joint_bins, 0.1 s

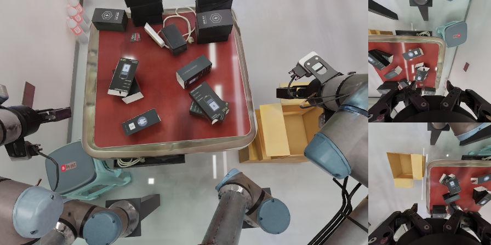R joints 46 -125 110 -94 -70 -40, 378 -358 453, 47 1 -88, -1 100 1, 88. L joints 73 -127 112 -102 -81 -15, 374 368 459, 49 1 -87, 0 100 2, 88. Camera 145 -33 1008, 28 2 -96, -8 -100 -4

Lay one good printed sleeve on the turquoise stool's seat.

128 128 128 128 128 128 255 122 130 129 129 131 121 139
